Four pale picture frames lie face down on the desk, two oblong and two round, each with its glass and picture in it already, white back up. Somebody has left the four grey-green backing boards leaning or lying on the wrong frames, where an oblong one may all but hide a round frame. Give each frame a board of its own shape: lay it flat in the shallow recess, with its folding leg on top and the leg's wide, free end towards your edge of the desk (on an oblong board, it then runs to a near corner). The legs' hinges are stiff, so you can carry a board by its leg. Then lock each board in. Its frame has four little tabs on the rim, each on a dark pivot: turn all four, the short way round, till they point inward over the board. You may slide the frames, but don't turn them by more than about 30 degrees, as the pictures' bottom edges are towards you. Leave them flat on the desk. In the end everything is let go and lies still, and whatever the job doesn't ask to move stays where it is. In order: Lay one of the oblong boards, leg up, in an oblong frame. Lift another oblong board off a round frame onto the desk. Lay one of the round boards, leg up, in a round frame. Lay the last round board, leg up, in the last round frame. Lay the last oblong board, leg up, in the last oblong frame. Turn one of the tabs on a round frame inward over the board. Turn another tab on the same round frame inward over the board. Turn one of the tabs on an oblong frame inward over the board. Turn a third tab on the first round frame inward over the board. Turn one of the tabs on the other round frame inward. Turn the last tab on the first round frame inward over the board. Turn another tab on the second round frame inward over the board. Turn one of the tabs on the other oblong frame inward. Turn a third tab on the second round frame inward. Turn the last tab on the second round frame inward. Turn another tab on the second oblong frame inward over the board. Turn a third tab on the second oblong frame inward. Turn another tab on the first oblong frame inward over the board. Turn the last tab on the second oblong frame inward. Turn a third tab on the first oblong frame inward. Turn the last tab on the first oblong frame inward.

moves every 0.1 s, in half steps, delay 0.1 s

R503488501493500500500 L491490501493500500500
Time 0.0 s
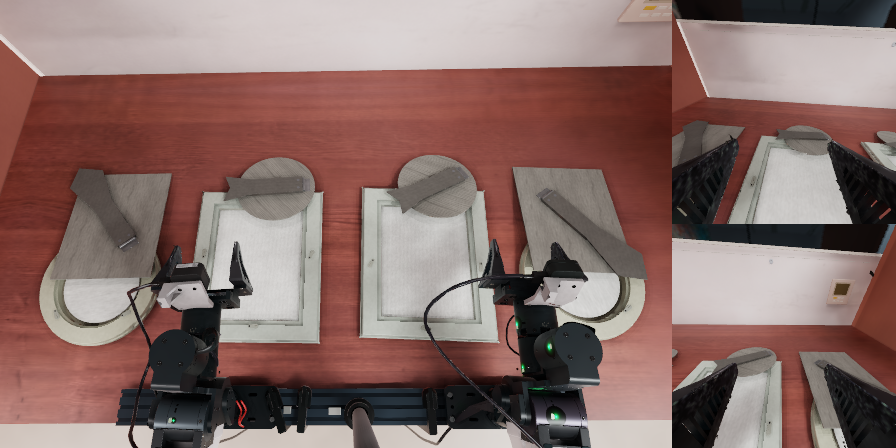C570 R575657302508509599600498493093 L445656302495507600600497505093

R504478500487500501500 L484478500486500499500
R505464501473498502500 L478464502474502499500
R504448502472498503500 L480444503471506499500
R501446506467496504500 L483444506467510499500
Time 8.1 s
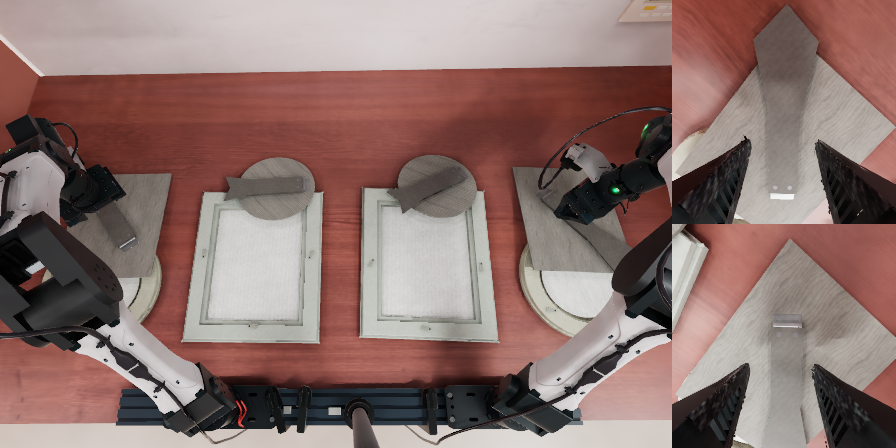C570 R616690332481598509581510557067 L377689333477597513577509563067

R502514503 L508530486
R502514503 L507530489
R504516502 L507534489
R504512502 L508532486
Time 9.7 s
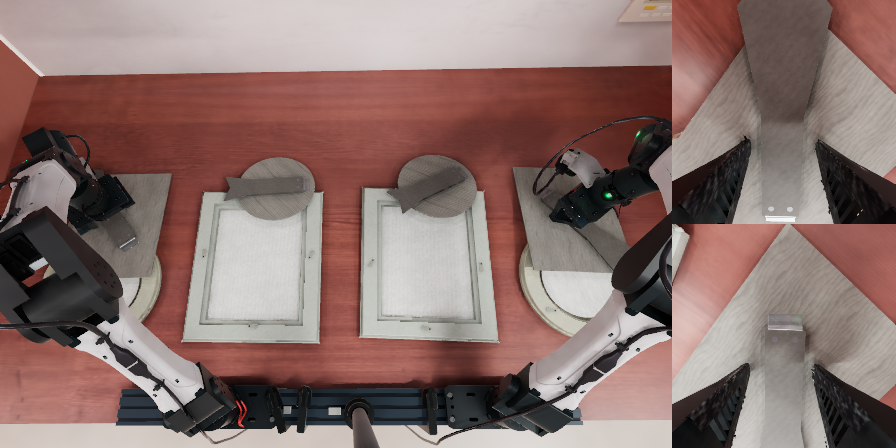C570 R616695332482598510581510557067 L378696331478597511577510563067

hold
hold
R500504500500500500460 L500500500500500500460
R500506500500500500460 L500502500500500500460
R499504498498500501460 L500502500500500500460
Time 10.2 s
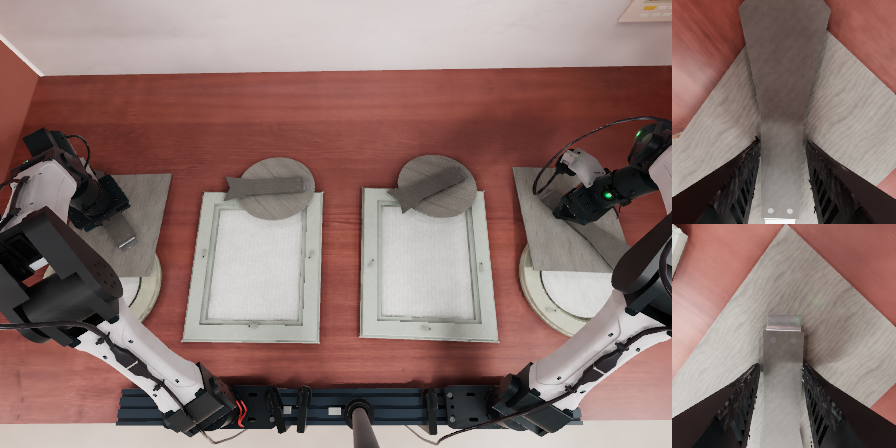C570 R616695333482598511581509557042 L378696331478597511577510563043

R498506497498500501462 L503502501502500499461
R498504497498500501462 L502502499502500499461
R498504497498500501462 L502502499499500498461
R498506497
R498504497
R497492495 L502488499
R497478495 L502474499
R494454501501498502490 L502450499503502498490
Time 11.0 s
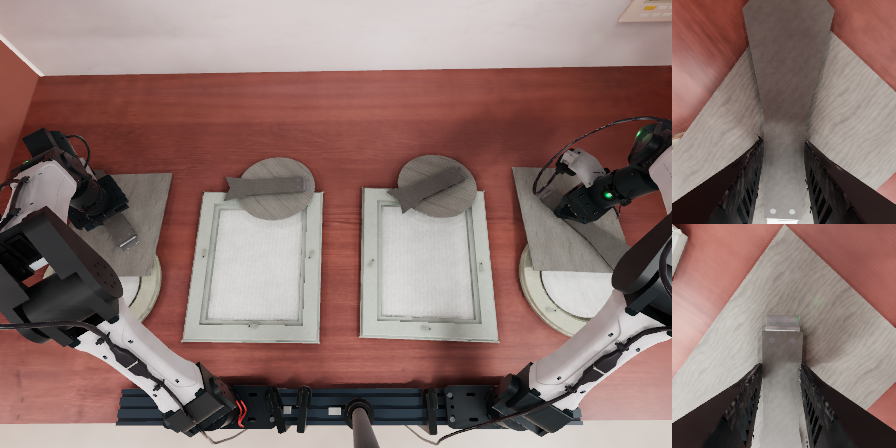C570 R616695333482598511581509557039 L378696331478597511577510563040

R489428509504494500490 L500428500507504500490
R481410535515488498490 L499418487514516501490
R476398561529480494490 L497408476524526502490
R478400567534480494490 L500414477525528503490
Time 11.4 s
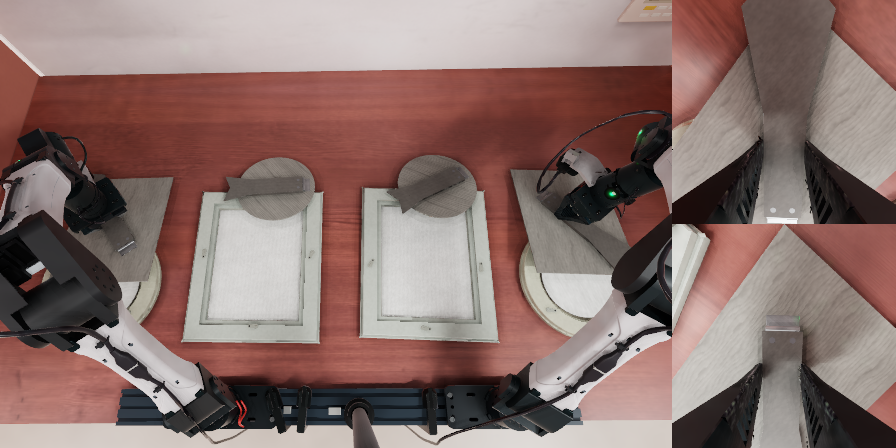C570 R615691332479597507580513559039 L379692327481598509578510561040

R464412576530478496490 L507432465522534501490
R458422584528478497490 L515454456516540500490
R455430591527476495490 L518464445513542499490
R448452588518476499490 L516460441515544502490
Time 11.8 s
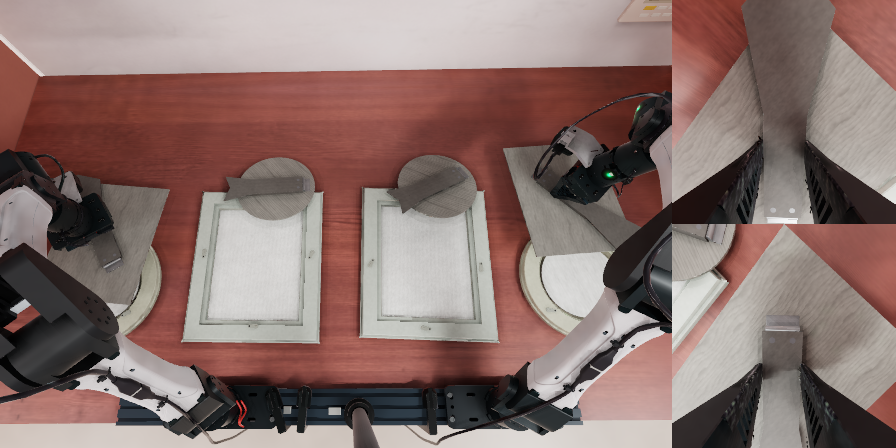C570 R610684342479596516573504568039 L380687318484597517586505552040

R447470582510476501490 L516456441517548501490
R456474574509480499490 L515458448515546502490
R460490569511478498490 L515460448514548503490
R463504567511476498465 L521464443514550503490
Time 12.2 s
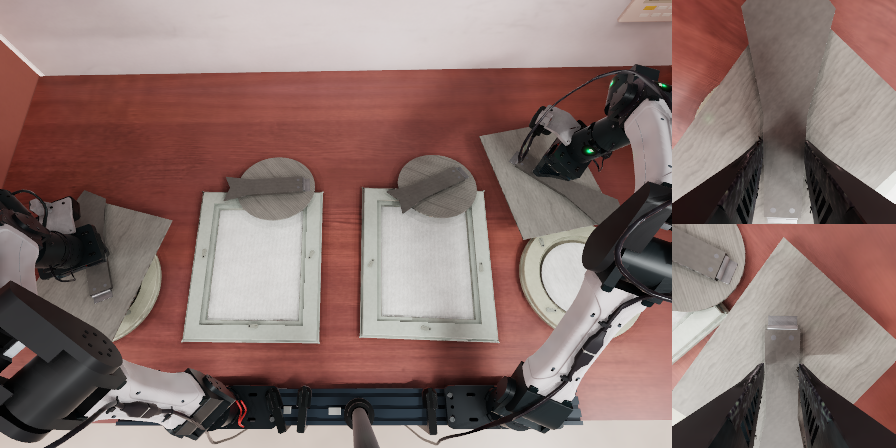C570 R602684353476596515564503576018 L381686305489597523593502536040

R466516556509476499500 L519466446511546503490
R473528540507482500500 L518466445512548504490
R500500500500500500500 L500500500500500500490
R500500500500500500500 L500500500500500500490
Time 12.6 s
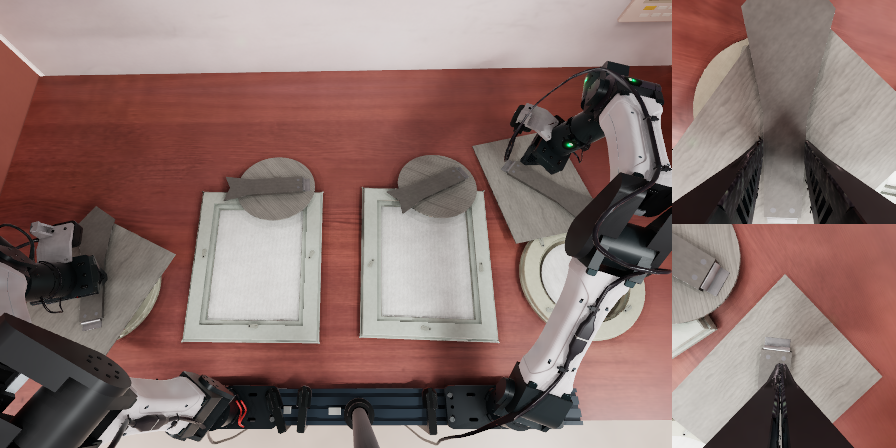C570 R598691359474596513557504582000 L383685294495597524598500520040

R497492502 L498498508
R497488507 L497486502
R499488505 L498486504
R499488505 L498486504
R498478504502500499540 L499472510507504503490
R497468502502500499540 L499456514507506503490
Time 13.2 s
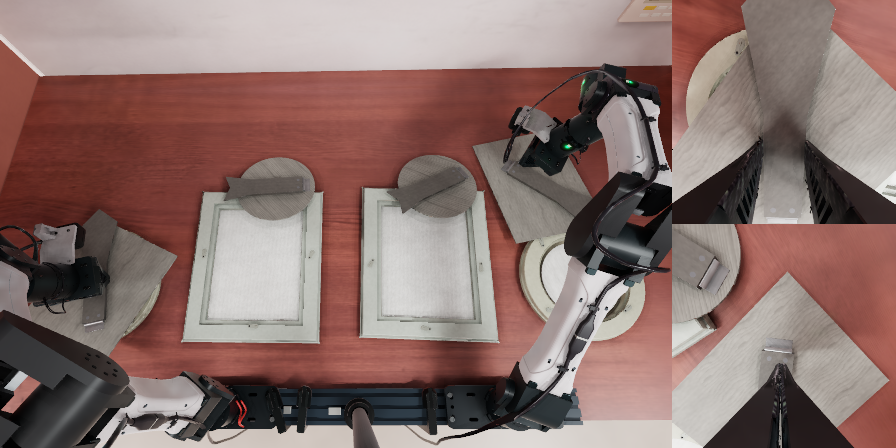C570 R598692358474596512556505582008 L384686294495597523598500521040

R510454494502506496540 L504442542512514504490
R522440486501512495527 L502428573520522509490
R525438487503512493518 L502434576521520511490
R529436487505514490505 L513450583518518506490
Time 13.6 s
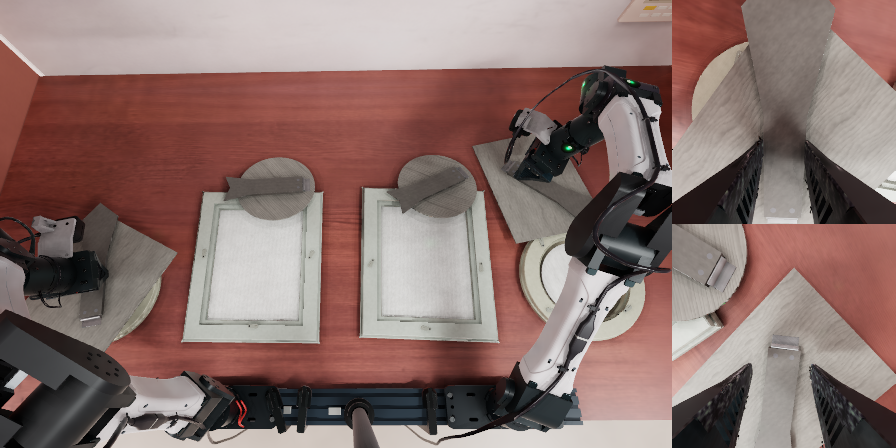C570 R598692356473596508557509581064 L384682297496597524599500517040

R529432487507514489500 L518464587514514503490
R527430483506516487500 L520470602514514501490
R524436490507514489500 L515480578512508500490
R518444496507510489500 L513480579511504498490
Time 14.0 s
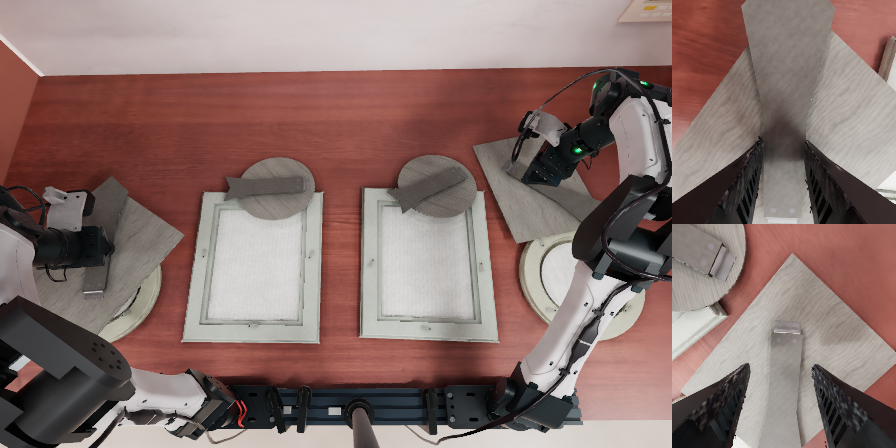C570 R601689353475597508562509578066 L387679309497596528600501507040

R512450500506506491500 L514476588510504501490
R510452501508506493500 L517474605510506501490
R509452504509506492500 L515478578509504499490
R509452504509506492500 L512480574507504500490
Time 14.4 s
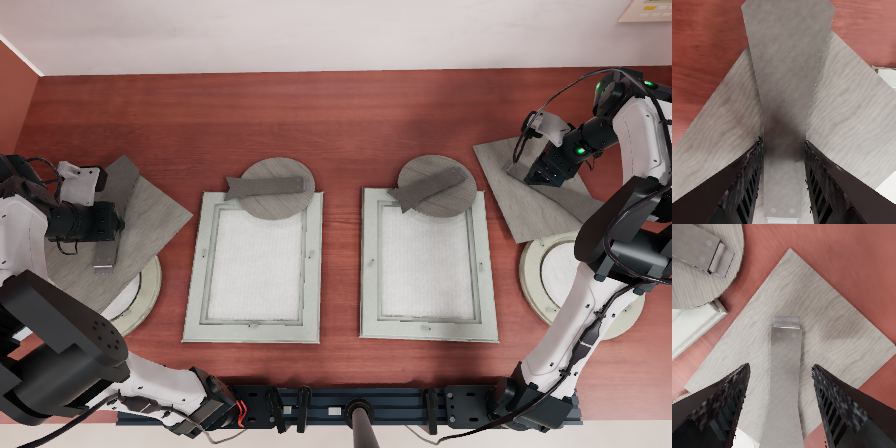C570 R602689352476597508563509577066 L390679321498595530600501503040

R508456502508504493500 L514478581505504501490
R505472501505502497500 L520478598505506501490
R504490502 L514480573505504501490
L513480572505504501490
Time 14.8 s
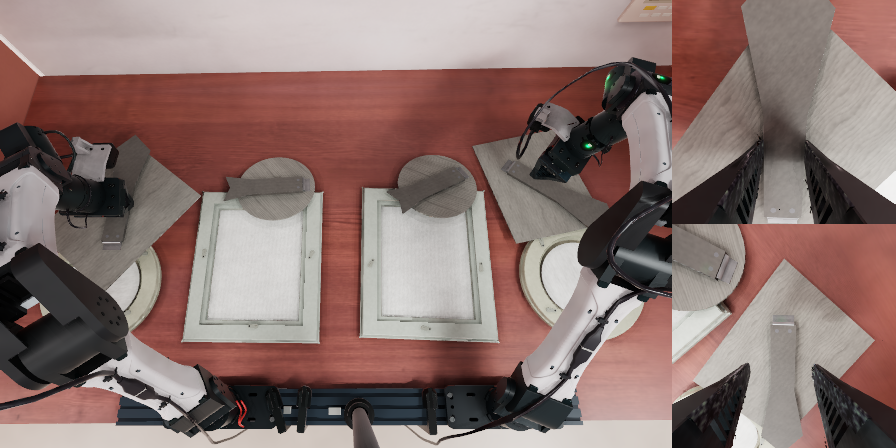C570 R603683352479597512565504576066 L393679332500595530600501499040

L515480578505504501490
L519478596507506503490
L525480599505508501490
L523480599505506501490
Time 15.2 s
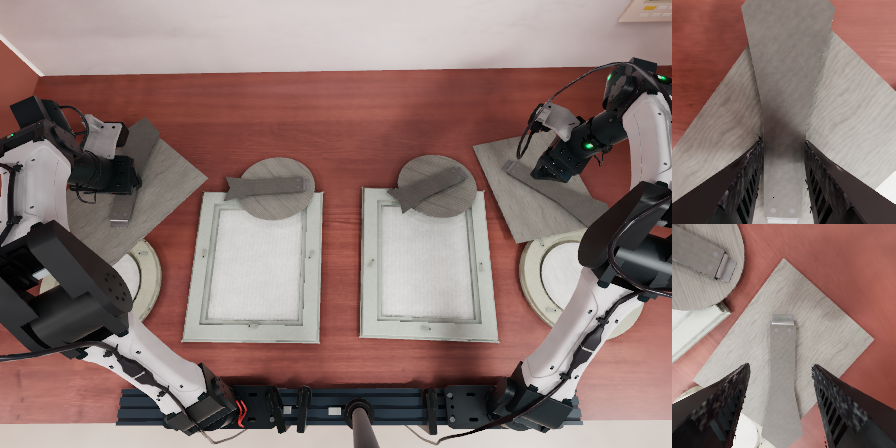C570 R603683352479597512565504576066 L395678343501595530600501496040

L517480581507504500490
L517484581507506500490
R500504500 L520486584505508501490
R499506498 L517486574505506501490
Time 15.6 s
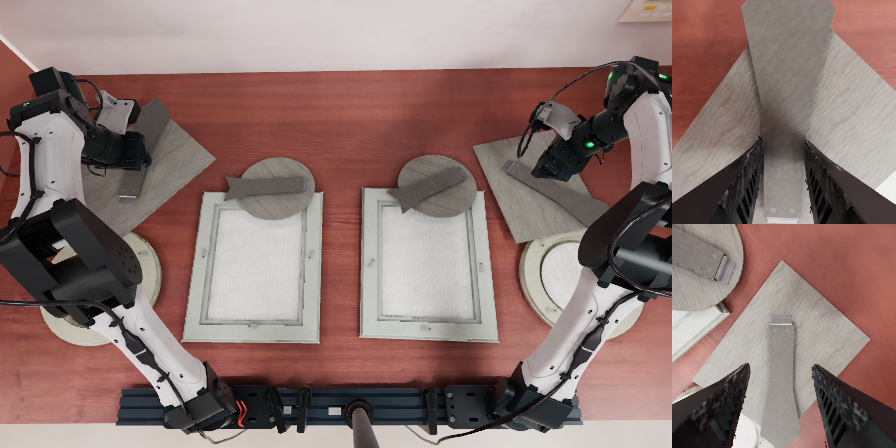C570 R603682353480597513565503576066 L398678356502595530600501492040

R499506498 L521510565505510501490
R499506498 L517528562505514501490
R499506498 L516538561505518501490
R499506498 L516544549504516500490
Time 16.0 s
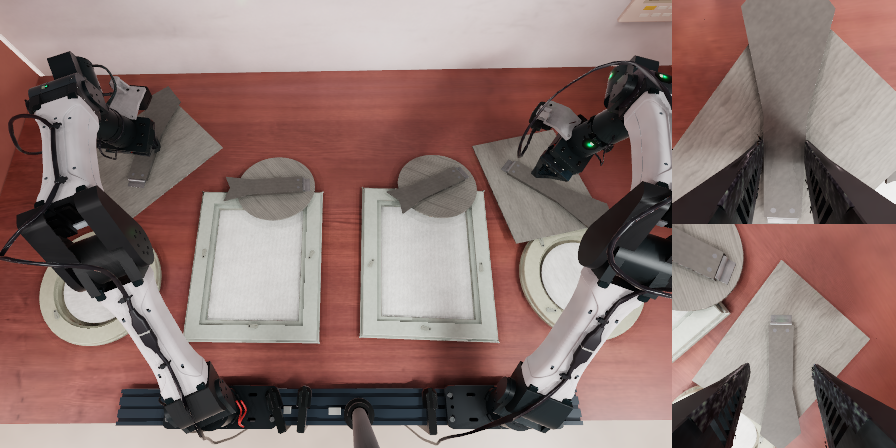C570 R603682353480597513565503576066 L400683365503595530599501487040

R499506498 L516536535507514500490
R499506498 L513524532509512499490
R499506498 L514510519506510499490
R499506498 L517520513502508496490
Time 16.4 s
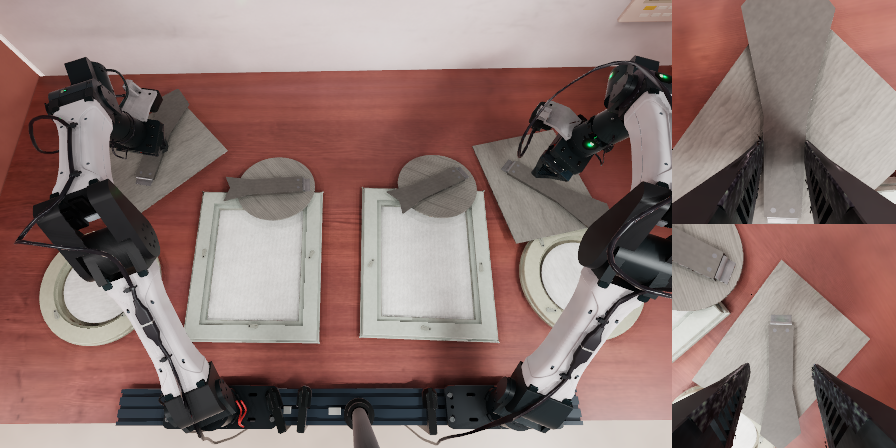C570 R603682353480597513565503576066 L399690369503595531599502483040

R499506498 L517522513503508498490
R497506499 L518526510502506496490
R497506499 L520526506500506496490
R497506499 L519522507502506496490
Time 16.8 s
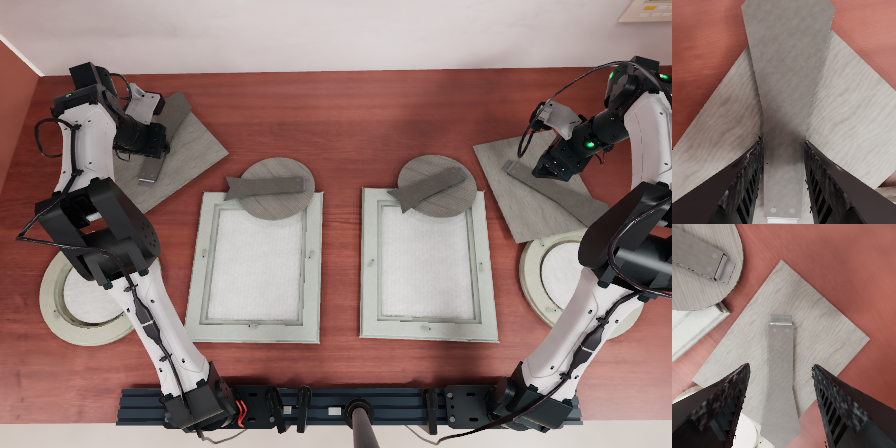C570 R603682353480597513565503576066 L399693370503595531598503483040

R497506499 L517518508502506496490
R499504498 L518518506501506495490
L517514508502506496490
L517512508502506496490
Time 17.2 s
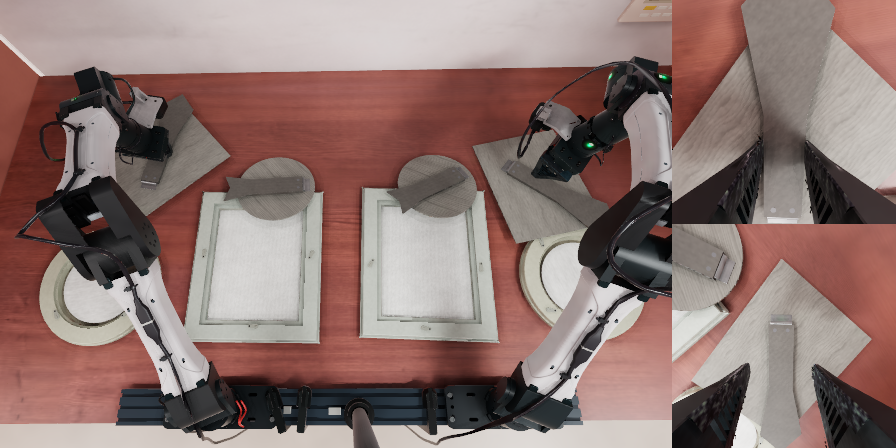C570 R603682353480597513565504576066 L399696370503595531598503483040

L519510507501506495490
L519506507502506496490
L517504508502506496490
L519504507502506496490
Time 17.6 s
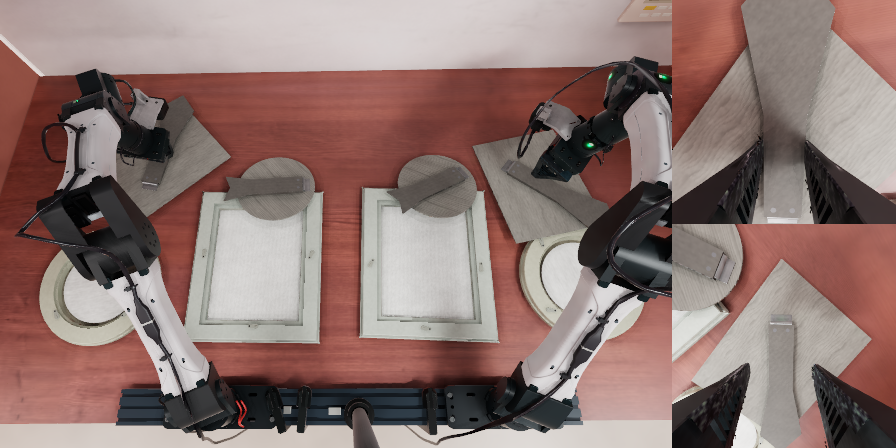C570 R603682353480597513565504576066 L399697370503595531598503483040

L517500508502506496490
L517500508502506496490
L511500507
L505500504
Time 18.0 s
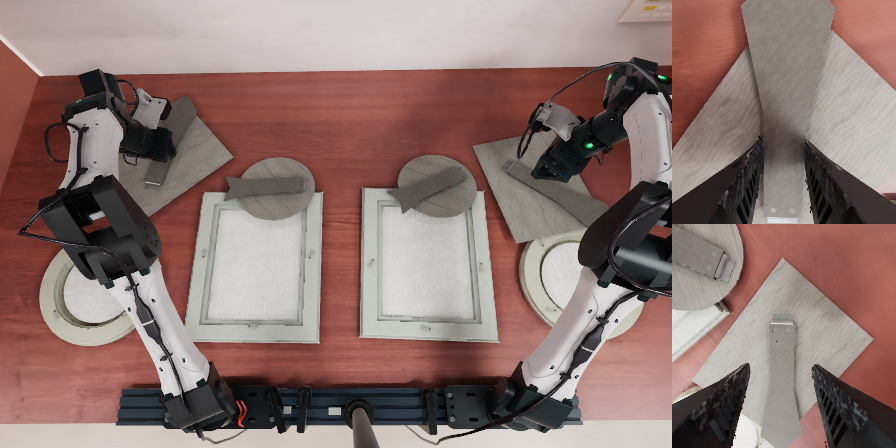C570 R603683353480597512565504576066 L401697370505595531598502481040

hold
L498496504
L497496502
L497496502
L497496502
L497496502
L497496502
L497496502
L497496502
L498496504
L497496502
L498496501
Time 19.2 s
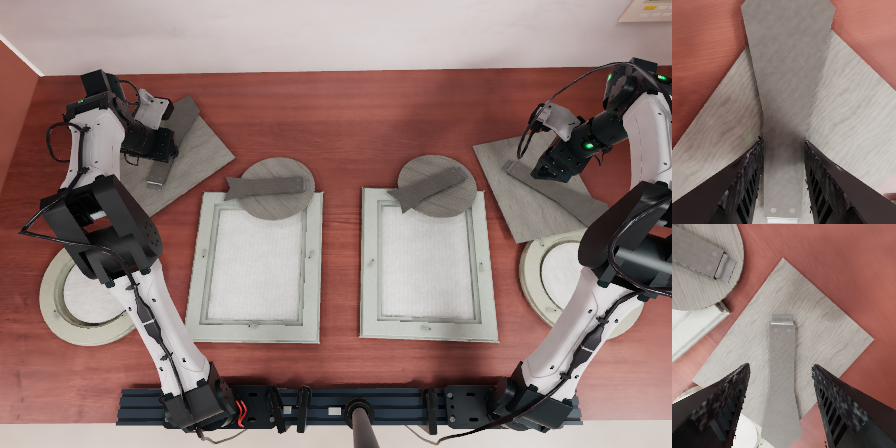C570 R603683353479597512565504576066 L402697371506595532598501480040

L498500501
hold
R497518499497500499500 L499504498
R496536498 L500510496497498499490
R497534495 L501512495
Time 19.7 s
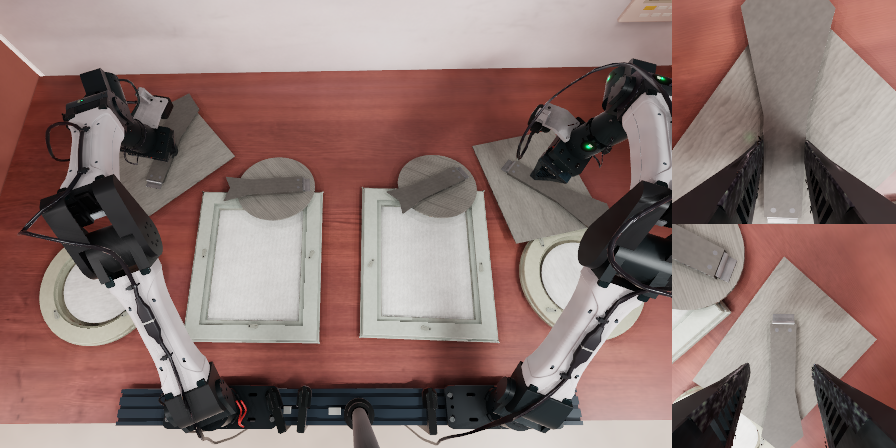C570 R603684352479597511565505576066 L402697371505594533598501480040

R495536499498498501500 L500516493
R493530504 L501518490495498499490
R492532507 L501518490495498499490
R490530503 L501516490
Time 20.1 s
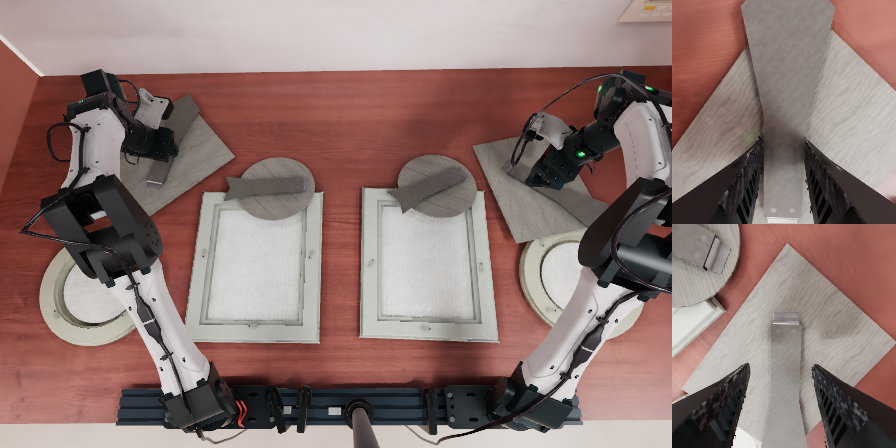C570 R603689351479597510565506576066 L402698371506594532598501480040

R490522503 L501516490
R493518504 L502514492
R495518508 L502514492
R496522505 L502514492
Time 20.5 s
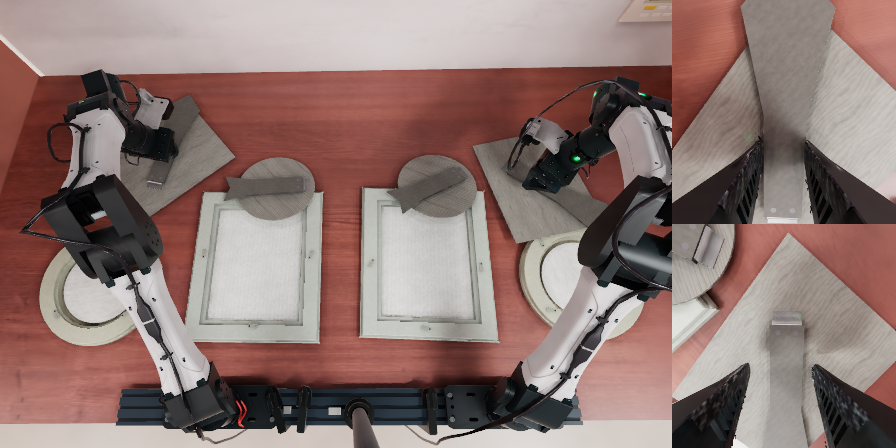C570 R603693351478597510565506576066 L402698371506595532598501480040

R495520503 L502514492
R495518503 L500512493
R494516506 L500510493
R494514506 L500510493
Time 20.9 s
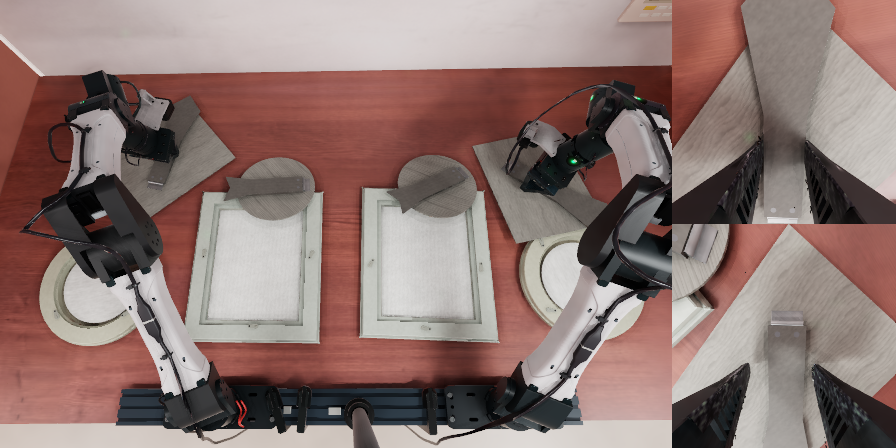C570 R602695351478597510565506576066 L402699371506595532598501480040

R496510505 L500508493
R496508505 L500506493
R497506507 L500502496
R494506506 L501502497
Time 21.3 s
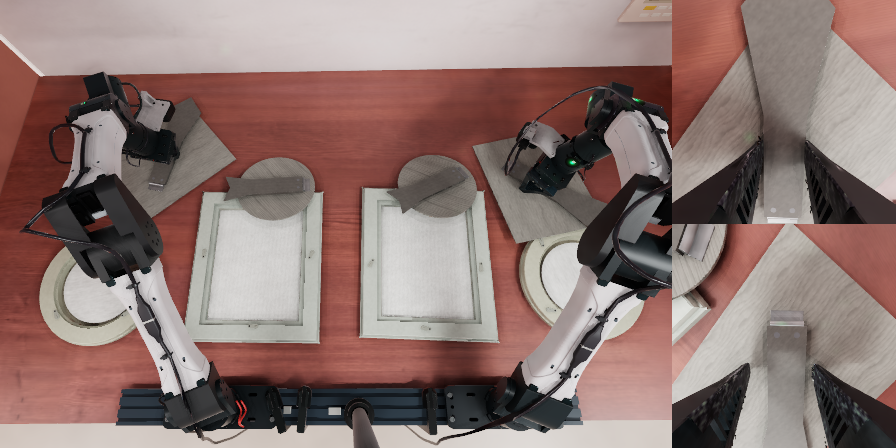C570 R602696351478597510565507576066 L402699371506595531598500480040

R494506506 L500502496
R496504505 L500502496
R495502503 L500502496
R495502503
R497500502
